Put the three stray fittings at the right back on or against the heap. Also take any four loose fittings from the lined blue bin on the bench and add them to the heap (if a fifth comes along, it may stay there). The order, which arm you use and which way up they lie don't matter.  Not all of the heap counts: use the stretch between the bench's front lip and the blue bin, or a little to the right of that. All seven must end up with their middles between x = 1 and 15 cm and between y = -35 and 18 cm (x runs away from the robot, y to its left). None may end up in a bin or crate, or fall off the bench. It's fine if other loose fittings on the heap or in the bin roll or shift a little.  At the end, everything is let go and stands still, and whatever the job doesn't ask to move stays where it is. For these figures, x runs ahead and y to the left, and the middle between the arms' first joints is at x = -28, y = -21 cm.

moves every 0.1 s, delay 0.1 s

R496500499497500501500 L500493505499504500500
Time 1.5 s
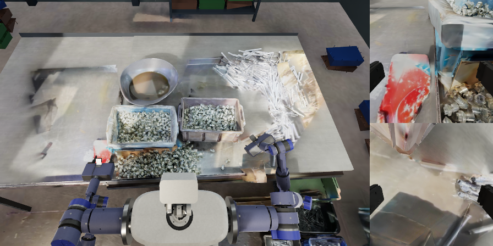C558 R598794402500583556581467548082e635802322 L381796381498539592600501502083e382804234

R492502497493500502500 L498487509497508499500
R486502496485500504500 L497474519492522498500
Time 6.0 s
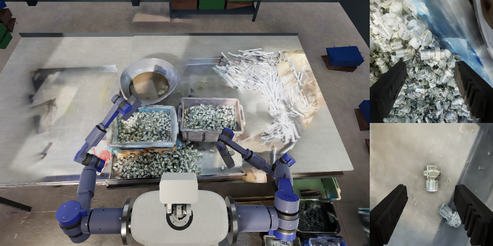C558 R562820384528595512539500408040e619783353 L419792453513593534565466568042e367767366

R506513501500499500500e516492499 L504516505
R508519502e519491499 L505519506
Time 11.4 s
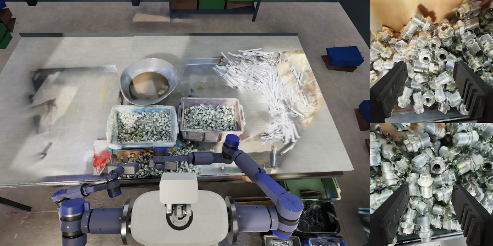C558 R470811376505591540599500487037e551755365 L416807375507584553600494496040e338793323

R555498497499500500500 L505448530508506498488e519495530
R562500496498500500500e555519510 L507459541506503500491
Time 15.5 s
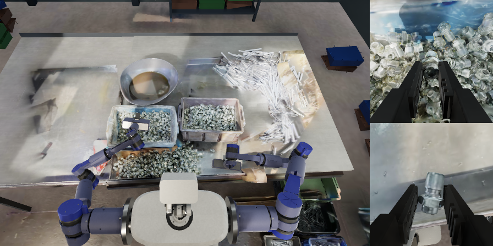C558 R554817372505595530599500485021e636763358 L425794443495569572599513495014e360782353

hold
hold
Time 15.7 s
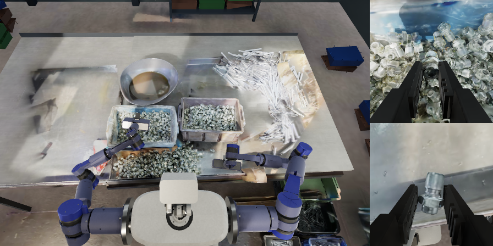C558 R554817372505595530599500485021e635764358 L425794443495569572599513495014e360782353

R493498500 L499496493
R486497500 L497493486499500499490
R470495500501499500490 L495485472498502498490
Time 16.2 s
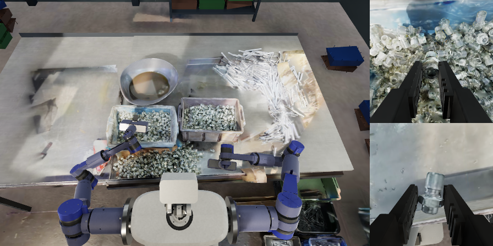C558 R545815372505595531599499486021e625766363 L423789434497570571599510494014e357782352

R444490501503500500490 L490478446496505497490
R441489500503500500490e435505511 L490484444495505496490e496513486
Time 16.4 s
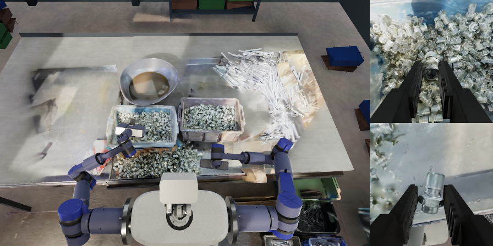C558 R534813373505594533599500486021e612767366 L422784423501573569599508490014e355783350

R443489500 L490489443495505496490e499515485
R443491500502499500490 L491498441495505497490
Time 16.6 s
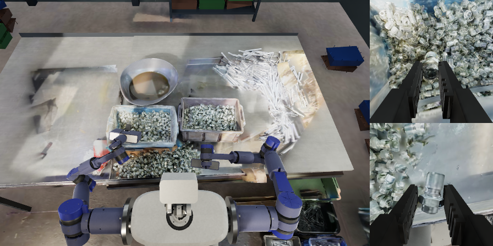C558 R518810373506594535599499485021e595767369 L419780408507576565599504485014e353786346

R442493500503499500490 L490503441495505497490
R442497500503500500490 L490518447498503497490
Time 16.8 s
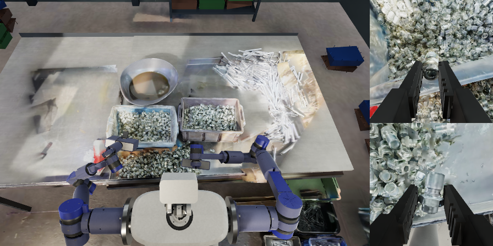C558 R506809373506593537599499486021e582766369 L417780395511578562598501481014e351790341

R442500501502500500490 L492532452501502497490
R449503500502500500490 L494547464505501496490
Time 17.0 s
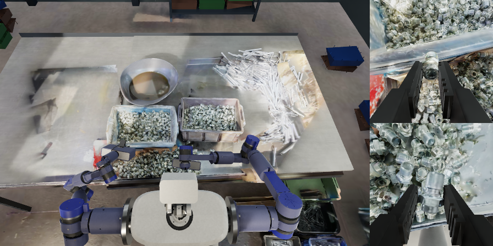C558 R497809374506592538599499485021e573765368 L415785387513577562598500480014e347793333

R456505499 L495556476508500495490
R470513501 L497554485506500497490
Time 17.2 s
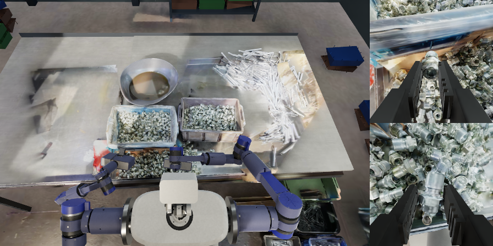C558 R484810374506592540599500485021e562764366 L414797380517571568598496479014e336796310

R484519503 L498549493503500499490e484500434
R493517502 L498534499e497502463
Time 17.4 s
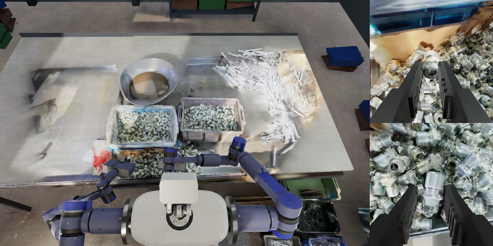C558 R481812374506592540599500486021e559764365 L414805379518570570598496479014e331796297

R498513502 L501519502
R500507501501499500514 L501507502500500500514
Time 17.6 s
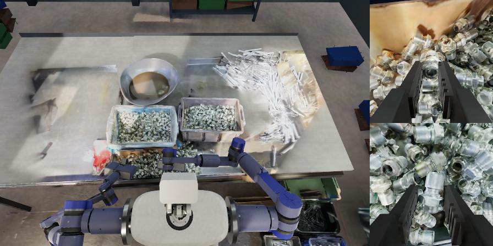C558 R480816375506592540599500485021e559765364 L414812379518570570598496479014e331797290

R500502500501500500513 L500502501500500500513
R500500501500500500508 L500500500500500500508
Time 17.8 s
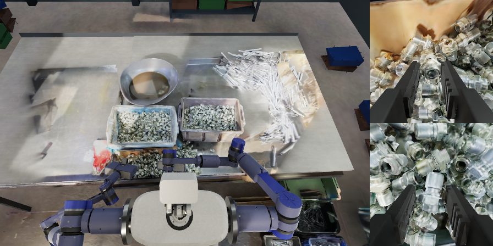C558 R480817375506591540599500486029e559766364 L414813379518569570598496479022e331797290

hold
hold
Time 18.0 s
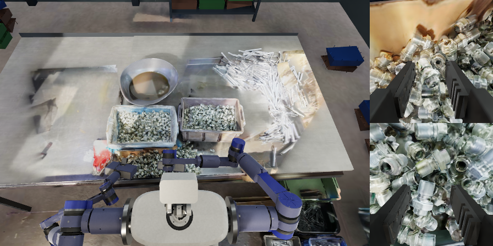C558 R480817375506591541599500486033e559766364 L414813379518569570598496479026e331797290

hold
hold
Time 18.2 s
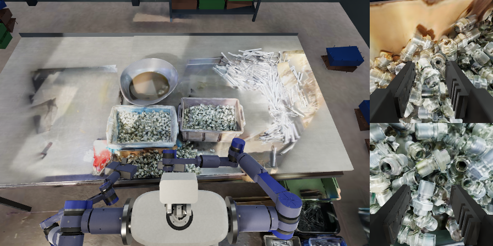C558 R480817375506591541599500486033e559766364 L414813379518569570598496479026e331797290

R501494499 L499493498
R501488497 L499486496
R505483498500501500505 L499469499498505505500
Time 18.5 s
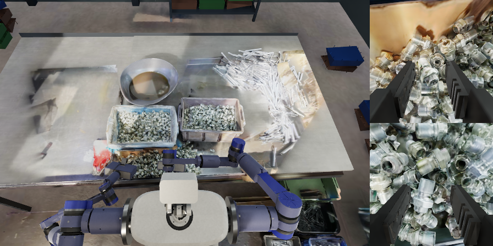C558 R480816375506591540599500486033e559766364 L414811379518569570598496479026e331797291

R509480500500501500505 L500455502497510511500
R518488505501502500515 L503449519497517518500e533495596
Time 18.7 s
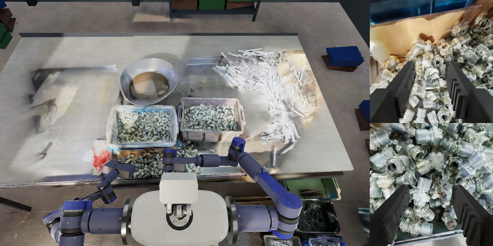C558 R481811374506591540599500486038e560764365 L413801378517573566596503472026e335797305

R525496509502503499513 L505450532495523524500e538477612
R535498513503504499505 L509464543495523520500
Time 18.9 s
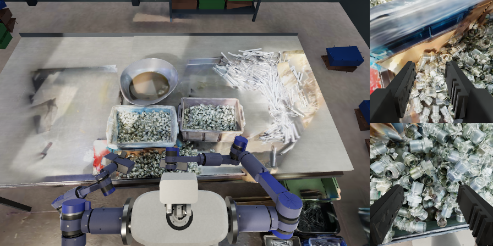C558 R486809376507591541599500484051e564764367 L414792384514579559587518455026e341793325

R542499516503505499500 L511473554496522515500
R548501519504507499500 L510487557495524515500
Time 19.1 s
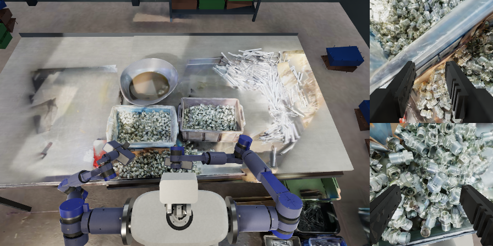C558 R493809378508590543598500481051e569764368 L416787393513582556579525444026e344787338

R552503520505508499500 L510495559495526516500
R552505519505508498500 L509502559494527517500
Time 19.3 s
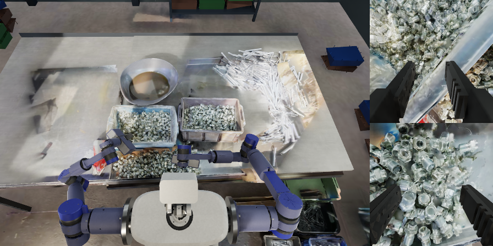C558 R506810383512588546597500475051e580764370 L418786408513587548557532425026e346777349

R551507519505508498500 L508504558494528518500
R550510519504507499500 L508508557494526517500e526470533
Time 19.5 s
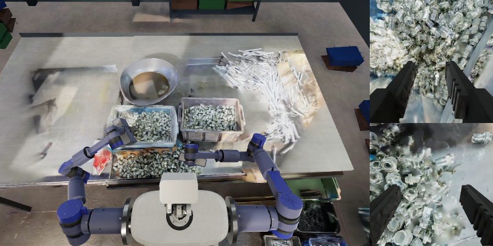C558 R517811387516586548595500469051e589764370 L420788420511591540534535412026e350770356

R550512519504506499500 L509510558495524516500e532472531
R544515519503505499500 L509516551496519512500
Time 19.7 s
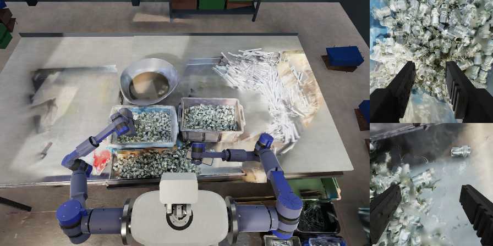C558 R525813391519585550594500465051e596764370 L421789430507593536517534408026e354766361

R538517519502504499500 L507518545496513509500
R523515513 L505516528498507505500
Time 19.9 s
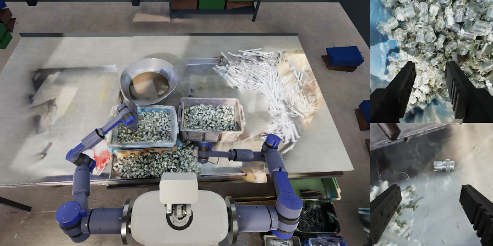C558 R536817396521583551592500461051e606765369 L423795443503595531499531405026e361760367

R510513509 L503515513
R503507504 L502508504
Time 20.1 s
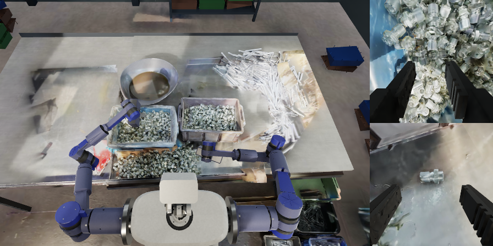C558 R538819397522583551592500461051e609765368 L424796446503595531497531405026e363759368

R502501501 L500502501
hold
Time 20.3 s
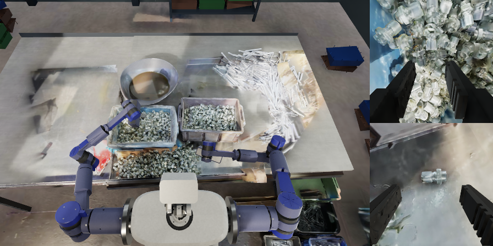C558 R538820398521583552592501461051e609765368 L424798446503595530498530405026e363760368

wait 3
R502503501 L502506501500499499500
R503507503 L503511503500498499500
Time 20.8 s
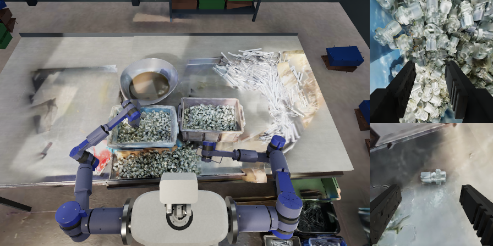C558 R539820398521583552592501461051e610765368 L424798447503595531498531405026e364760368

R505512507 L503516504
R506516510 L503519506500498499500
